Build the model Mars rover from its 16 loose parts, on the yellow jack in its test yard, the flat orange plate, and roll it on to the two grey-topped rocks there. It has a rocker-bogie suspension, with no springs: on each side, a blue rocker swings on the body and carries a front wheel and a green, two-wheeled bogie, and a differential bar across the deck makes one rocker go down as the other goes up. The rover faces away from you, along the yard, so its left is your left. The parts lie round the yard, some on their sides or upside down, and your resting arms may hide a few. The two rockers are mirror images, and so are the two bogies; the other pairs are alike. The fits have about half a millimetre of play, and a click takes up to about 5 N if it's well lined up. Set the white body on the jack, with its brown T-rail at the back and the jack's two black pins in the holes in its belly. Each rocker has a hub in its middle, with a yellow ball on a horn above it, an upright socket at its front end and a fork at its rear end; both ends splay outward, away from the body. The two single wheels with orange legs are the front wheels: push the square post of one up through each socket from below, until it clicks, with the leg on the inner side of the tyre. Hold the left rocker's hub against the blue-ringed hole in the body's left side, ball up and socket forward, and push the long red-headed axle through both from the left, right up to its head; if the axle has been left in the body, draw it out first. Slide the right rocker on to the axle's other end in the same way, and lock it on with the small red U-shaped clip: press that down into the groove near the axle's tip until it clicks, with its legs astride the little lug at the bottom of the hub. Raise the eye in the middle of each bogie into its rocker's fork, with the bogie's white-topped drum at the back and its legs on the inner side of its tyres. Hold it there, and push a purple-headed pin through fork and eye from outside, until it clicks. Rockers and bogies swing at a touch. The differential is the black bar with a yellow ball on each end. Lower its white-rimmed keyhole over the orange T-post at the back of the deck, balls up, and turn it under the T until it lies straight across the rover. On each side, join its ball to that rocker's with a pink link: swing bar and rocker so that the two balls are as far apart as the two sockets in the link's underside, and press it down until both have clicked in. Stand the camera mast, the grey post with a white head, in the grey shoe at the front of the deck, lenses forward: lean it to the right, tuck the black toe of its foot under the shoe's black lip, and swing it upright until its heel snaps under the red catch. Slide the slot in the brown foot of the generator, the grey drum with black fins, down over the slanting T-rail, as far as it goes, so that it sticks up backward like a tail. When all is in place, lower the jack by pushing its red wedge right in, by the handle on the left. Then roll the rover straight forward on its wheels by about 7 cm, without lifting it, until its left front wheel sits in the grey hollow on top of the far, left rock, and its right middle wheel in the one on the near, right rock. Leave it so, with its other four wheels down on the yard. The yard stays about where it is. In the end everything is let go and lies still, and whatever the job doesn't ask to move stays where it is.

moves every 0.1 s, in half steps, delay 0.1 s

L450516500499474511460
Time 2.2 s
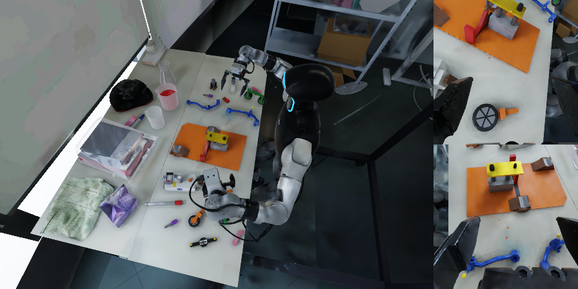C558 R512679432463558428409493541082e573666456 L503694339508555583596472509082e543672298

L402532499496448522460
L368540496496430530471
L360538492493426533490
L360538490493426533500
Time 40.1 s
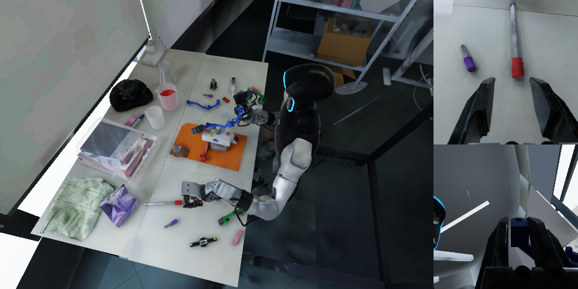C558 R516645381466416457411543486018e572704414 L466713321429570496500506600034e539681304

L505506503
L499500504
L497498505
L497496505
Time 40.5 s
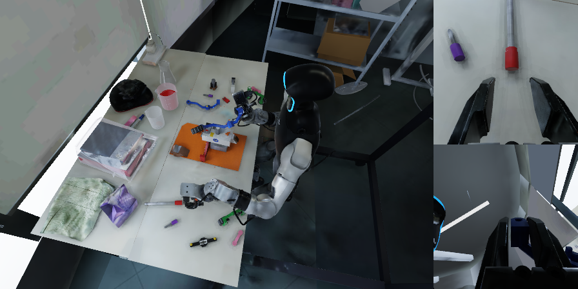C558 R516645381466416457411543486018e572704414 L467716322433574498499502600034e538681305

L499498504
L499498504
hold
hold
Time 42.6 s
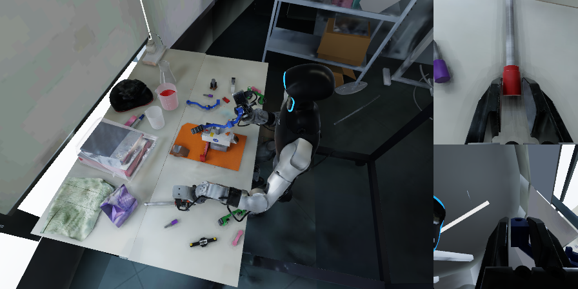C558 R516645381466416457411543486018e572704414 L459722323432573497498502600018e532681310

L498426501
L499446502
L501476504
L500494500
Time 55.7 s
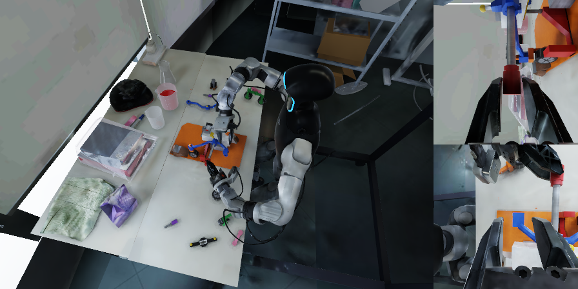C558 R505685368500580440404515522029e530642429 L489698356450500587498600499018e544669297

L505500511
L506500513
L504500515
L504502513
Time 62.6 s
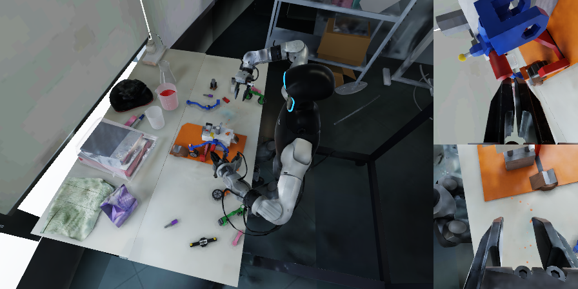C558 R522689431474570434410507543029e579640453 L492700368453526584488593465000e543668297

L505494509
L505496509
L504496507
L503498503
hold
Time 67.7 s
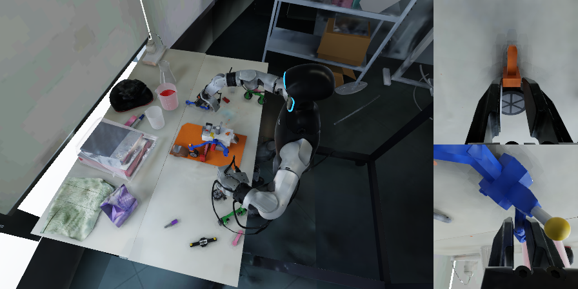C558 R471721451455587522449495414010e534661436 L507719330499600501528501404017e536658299

R496428495 L499430504
R493446491 L499448504
R497476488 L502474508
R495492491 L502492506
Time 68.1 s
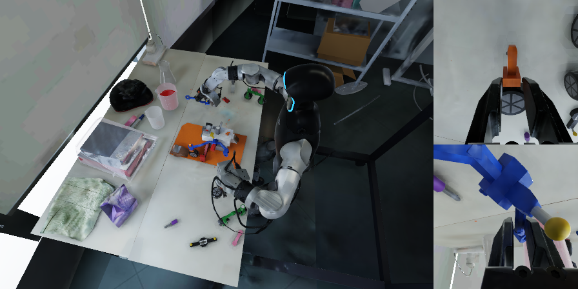C558 R472713452456587523449497414010e535657439 L506711329499600500528501404017e537655298

R493492491 L500494506
R495492495 L499494504
R493490496 L499494504
R495492495 L499496502
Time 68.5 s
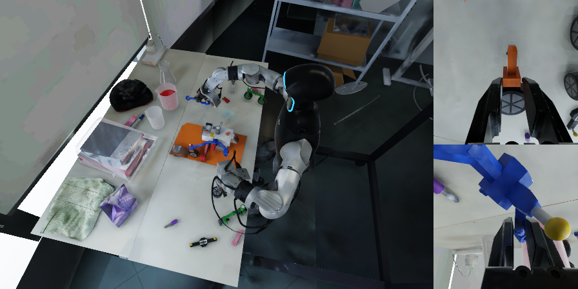C558 R472712451456587522450496414010e535657439 L507710330499600501528501404017e537655299

R496494499
R497498497
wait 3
R499504469473514501491
R499508438447528503491
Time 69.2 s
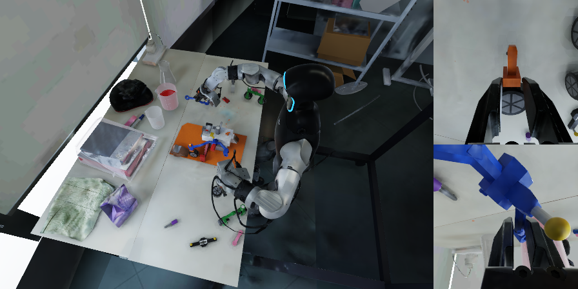C558 R471711450455587521449494414010e535657439 L507710330499600501528502404017e537655299

R500506419425538500491
R501500416421540500491
R498484420418538498491
R498474420416536497491
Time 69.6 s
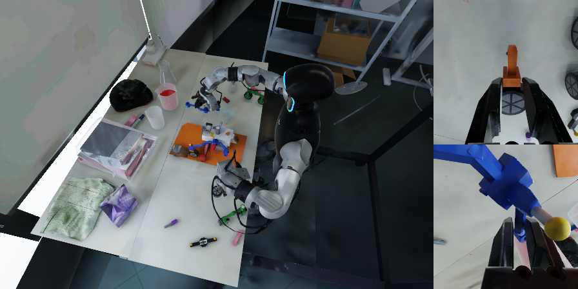C558 R471712438457590494432464436010e535659439 L507710330499600501528502404017e537655299

R497460424415534495491
R497450424413532494491
R497438430414528491491 Le499486502
R499430432414526489491 Le499486502
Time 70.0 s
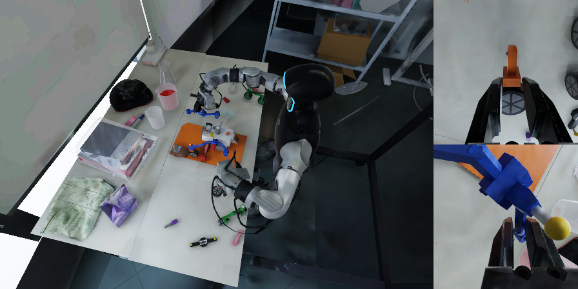C558 R471706426456581461420445476010e537663440 L506709330498600501527502404017e537654299

R502428433413524487491 L506506498
R507434429412520483491e522532512 L508508500
R509432437412518482491e522536510
R509428445412518482491
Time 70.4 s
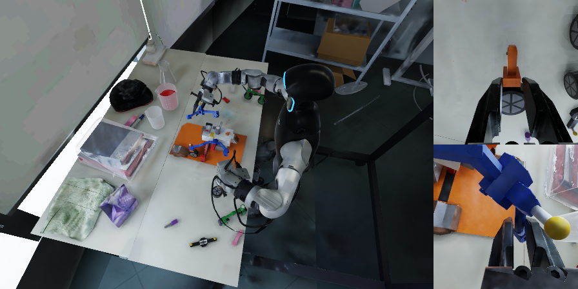C558 R471696415454558433414452517010e540667442 L507710330499600501527501404017e536653299

R512422455412516483491 L468464532503514512490
R516424460412516483491 L436430562507526525490
R516424475414516483491 L418410584509534533490
R516422485414516483491 L418408584510534535490
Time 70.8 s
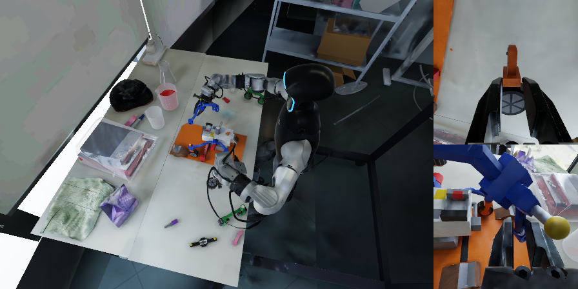C558 R473687408450524417414480546010e545673444 L500703338490599505516506402017e532652302

R521424492413516481491 L421410593513536540490e452472551
R526428497413516481491 L424414599516536543490e460468551
R537444490416514476491 L437424607520536548490
R547458482418514475491 L448430617523536552490
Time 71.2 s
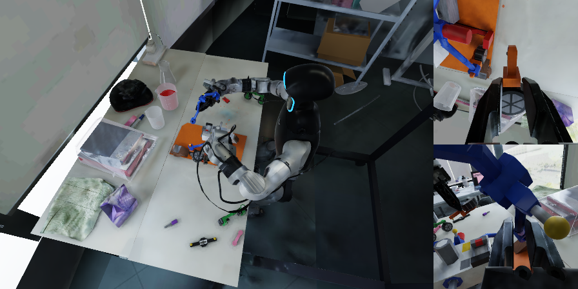C558 R476678407440490421421519558010e553680445 L487687356470593520489517402017e523649311

R562474476416512476491 L456416623530534560490
R571484478416514476491 L464402629535532563490
R571482501416518482491 L488402624542528567490
R570478520419520486491 L508406623549528569490
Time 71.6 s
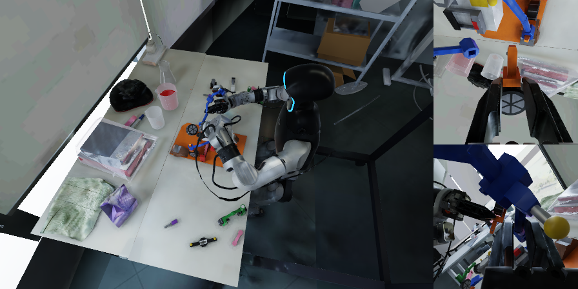C558 R487679404427467440435561546010e567690442 L480676378450575544462527411017e519650318

R571480546420526489491 L544428610556522571490
R573484560422532489491e607534432 L570446599560520572490
R549484542449522496491e571522449 L552454560546512551490
R526480518480510502491 L522452527528504532490
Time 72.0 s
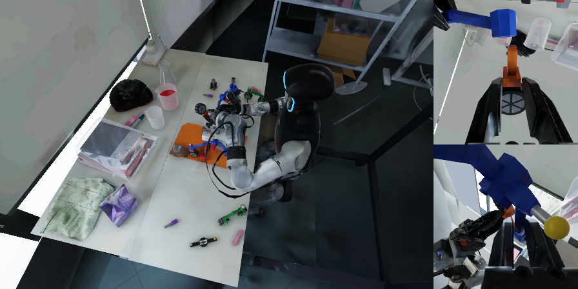C558 R498679412415454474448583521010e583697434 L488670397438538568440533427017e517660320

R512486497 L500470506508500514490
R511492495 L499486502502500508490
R509496495 L499490502
R509496495 L499488502502500506490
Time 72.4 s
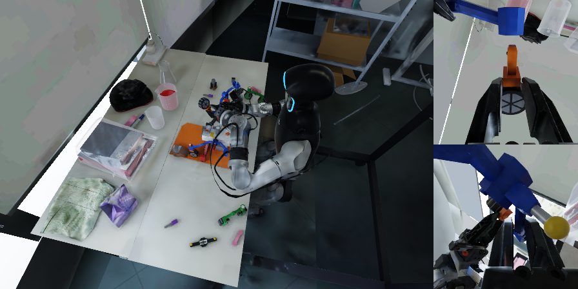C558 R499677413415452479448583519010e586698431 L489666399436529571437534430017e518662321

R507498496 L501490502
R505498496 L501494502
L501496502
hold
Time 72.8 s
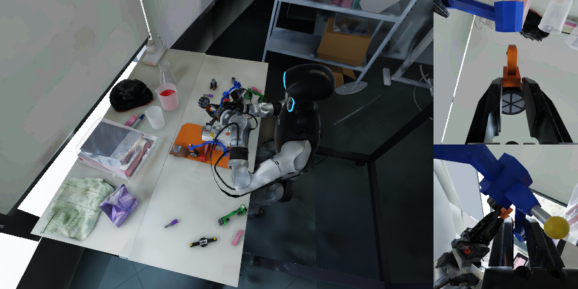C558 R500677413415451479448583518010e587698431 L489665399435527571437533430017e517662321

hold
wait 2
L502504501
L505510503504502499490
L505514505
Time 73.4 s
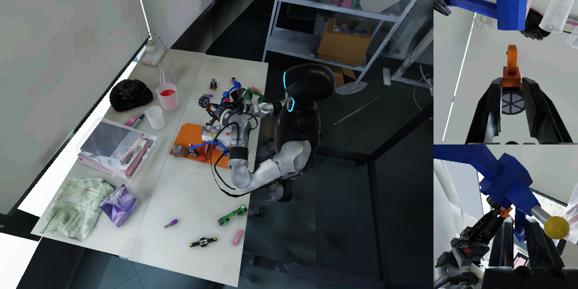C558 R500677413415452478448583518010e587698431 L489665399435526572436533430017e517662321

L505512503
L503506503
L502506499
L502506499
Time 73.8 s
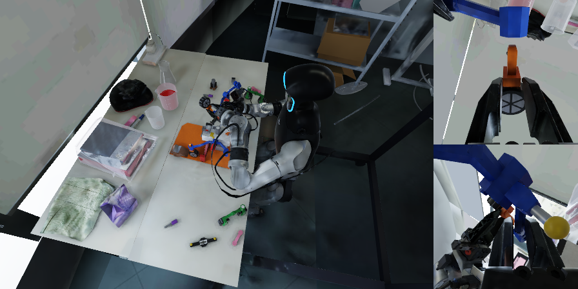C558 R500677413415452478448583518010e587698431 L489666400436525572436534431017e518664321

L502504499
L502504499
L500504500
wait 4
L501504498502500499490
L505508496
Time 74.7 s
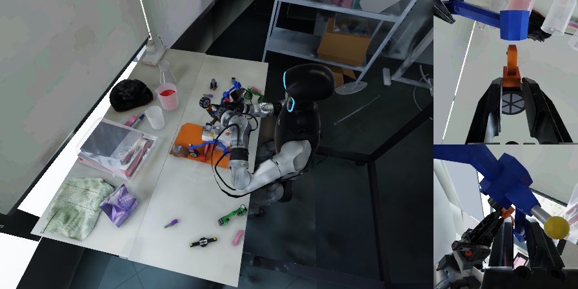C558 R500677413415452478448583518010e587698431 L490667400436526572436534431017e518664321

L506508498
L506506500
L504506501
L507506502
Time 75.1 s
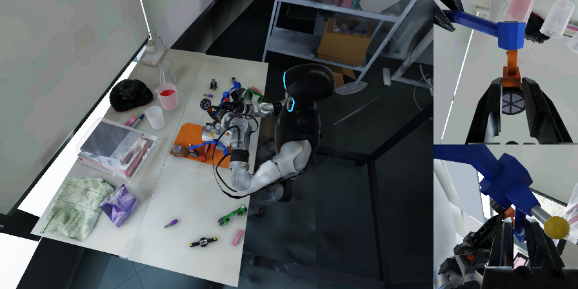C558 R500677413415452478448583518010e587698431 L490669399436525573436535431017e518666321

L507510502
L506512500
L506510500
L506510500
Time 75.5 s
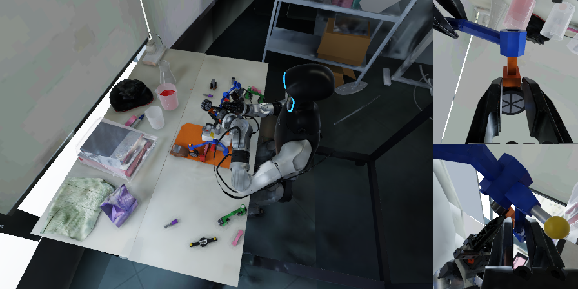C558 R500677413415452479448584518010e587698431 L491670400436525573436535432017e519667321

L509514502
L509514502
L511518501
L511520503
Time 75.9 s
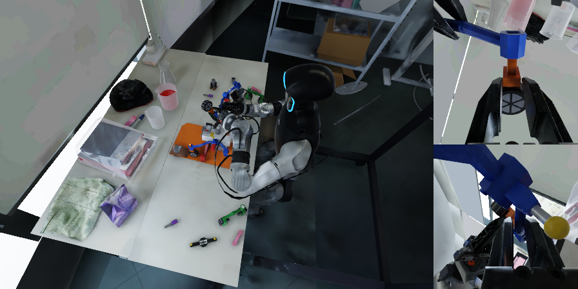C558 R500677413415452478449584518010e587698431 L492671400435524572436536432017e519668321

L507514502
L506512500
L506510500
L506512500
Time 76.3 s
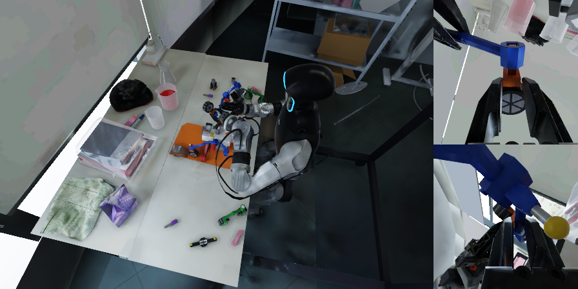C558 R500677413415452479448584518010e587698431 L493673400436524573436535432017e519670321

L507512502
L507514502
L508514500
L508512500
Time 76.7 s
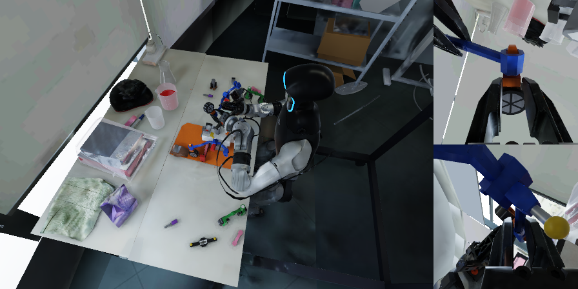C558 R500677413415452479448584518010e587698431 L493674400436524573436535432017e520671321

L508514500
L506510500
L504510501
L504510501
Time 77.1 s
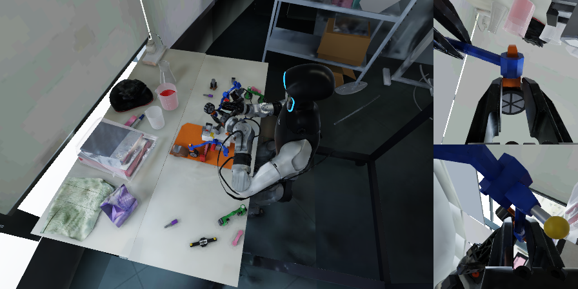C558 R500677413415452478448584518010e587698431 L494675400435523573436535432017e520672321

L504510501
L504510501
L506510500
L504508501
L504508501
L504506501
L504506501
L504504501
L502504501
R486480502527492509491 L502502499
R470464502556482515491 L500500500500500500490
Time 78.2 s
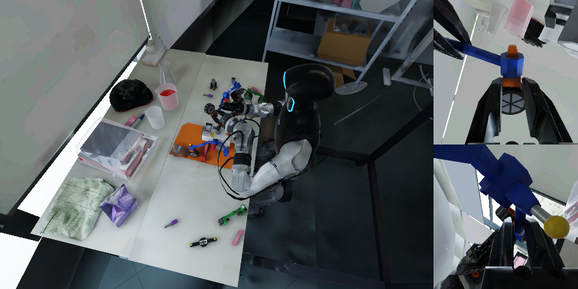C558 R500677413415453477448583519010e586697432 L494675400435524572437535431017e520672321

R460458507574478518491 L500500500502500499514
R460460513574480520491 L505506503498504501513
R464470519574482520491 L523498487498506499509
R464492521577484515491 L528472465506498500500
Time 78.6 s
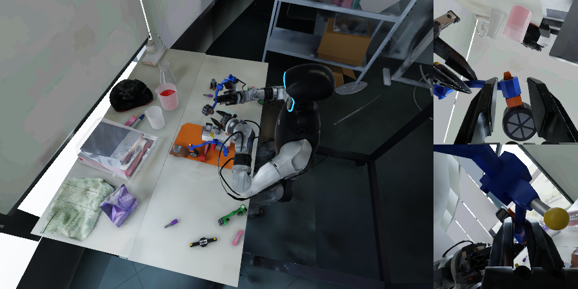C558 R494668413428457445432561541010e575688445 L495678399436527572436533431028e521672320

R467506524577486514491 L507448436510500499500
R472510525577486515491 L481432420516506498500
R476524526577486514491 L452424405519512495500
R479530527577486515491 L449424408523518492500
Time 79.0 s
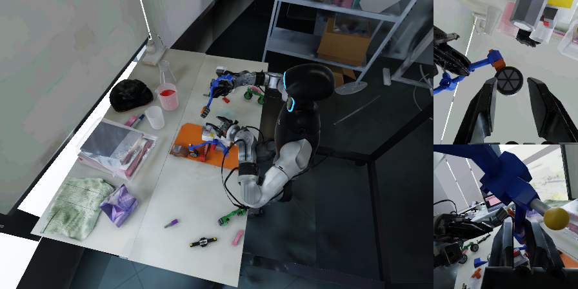C558 R490665413442481421419527552010e564676451 L494673387438527574435536433029e527665308

R480534526577488515491 L442458406527524486471
R483538528578488517491 L440488407531528485471
R485534527578488519491 L455532409532526482485
R483532528579486521491 L471556413531524485500
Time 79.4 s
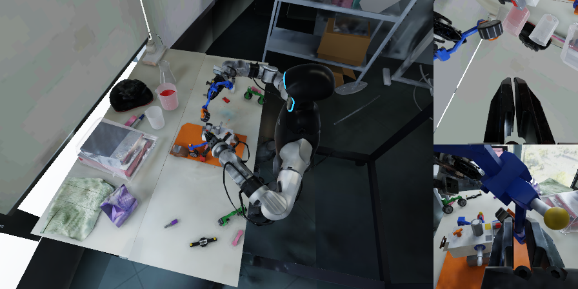C558 R488669414455514412411493544010e557668452 L487672371454523586432553449000e539655297

R485534529579486521491 L496588441525518487500
R485536529577486522491 L510600468523514492500
R491544527577486522491 L523606500519510495500
R493546527576486524491 L524604512516508498500
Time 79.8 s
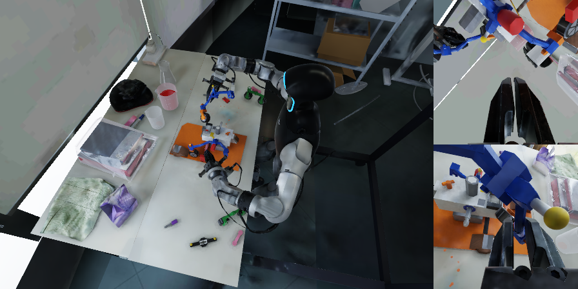C558 R488675415464550421408465519010e552662451 L488691363468514594436570468000e540663297

R500554523576484526491 L510560507509502504500
R502556520577484528491 L495518495502498508500
R505564517577484528491 L487492489498496509500
R507570517577482528491 L488488493500498508500
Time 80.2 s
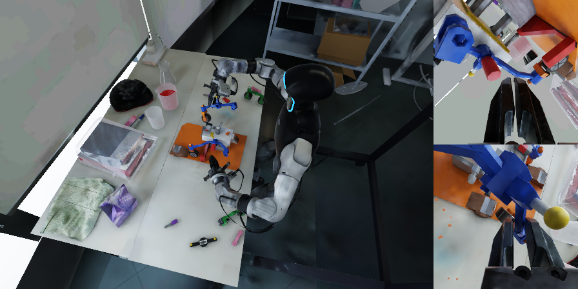C558 R490687416466577446413452485010e552660452 L492703365472510595437573474000e540672300

R509578516575482531491 L488486493502498508500
R511584518575482531491 L488486493502496508500
R501550516548492524491 L491488496502498506500
R488512516523500516491 L493490498
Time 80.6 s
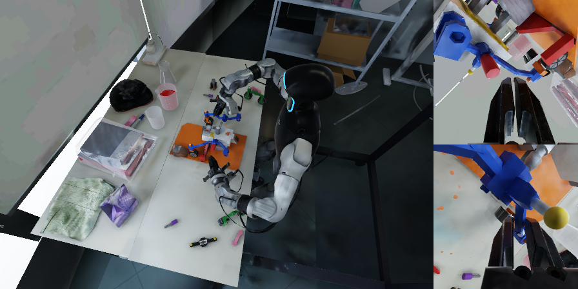C558 R495702416461590478425456450010e554660452 L491702365471509595436572474000e540672300

R483494513505506509491 L496494499
R485492513500506506491 L498496499
R484490511500506506491
R484490511500506506491
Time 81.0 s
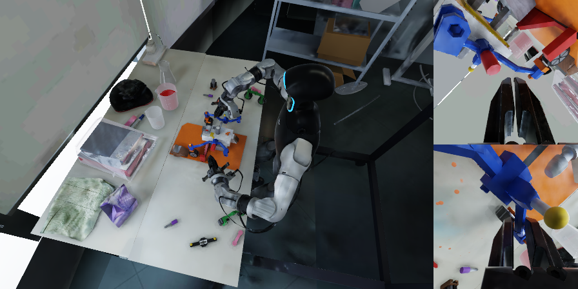C558 R495704417459590483428457446010e554661452 L491701365470508595435571474000e539672299

R484492511500506506491
R488492508499504504491
R493494504
R496496501
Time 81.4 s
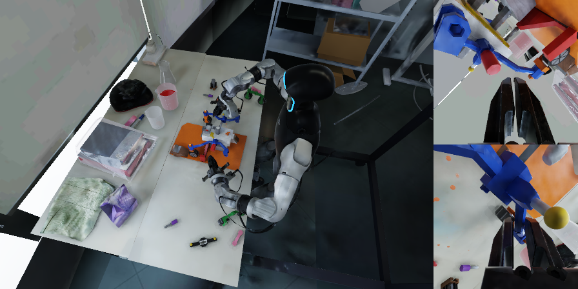C558 R494703418457589484427455448010e554661452 L491701365471508595435571474000e539672299

hold
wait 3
R497496497496500501491 L500494506499498502500
R494492493494498500491 L501490510499498504500
R493492491491498498491 L502486514502498506500
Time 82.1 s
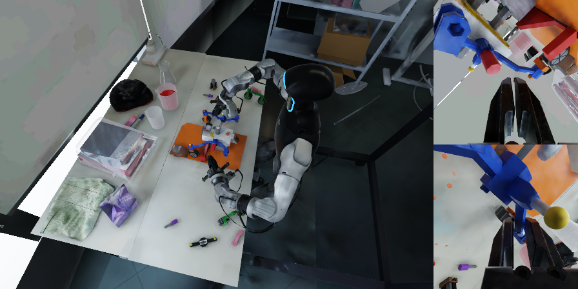C558 R493702418456588483428454448010e554661452 L491701365470509595435571473000e539671299

R498496492493498498491 L503492510
R499500490 L503494510
R499500488 L506496513501498502500
R499500490 L506498513
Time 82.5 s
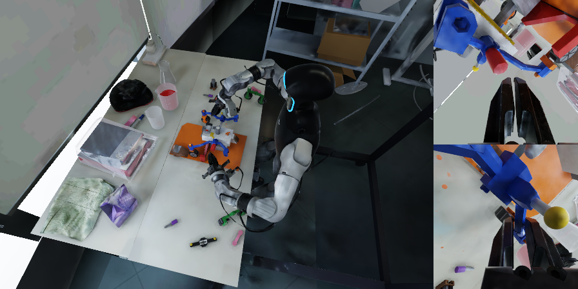C558 R492701417456588480428453449010e553661452 L491699367469507595433569473000e540671299

L505498511
R504504499 L504502507
R503504497 L504502505
R503504497 L503504503
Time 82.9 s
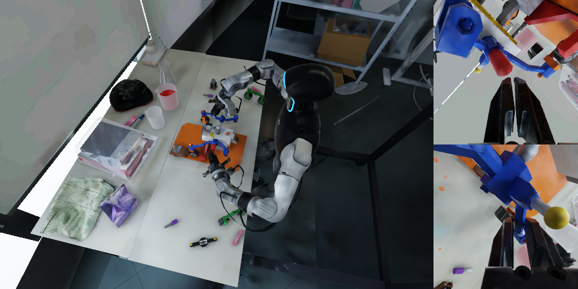C558 R492701416456587480428452450010e553661452 L491698368469507595433569473000e540671299

R504502499 L503504503
R502502499 L503502503
hold
hold
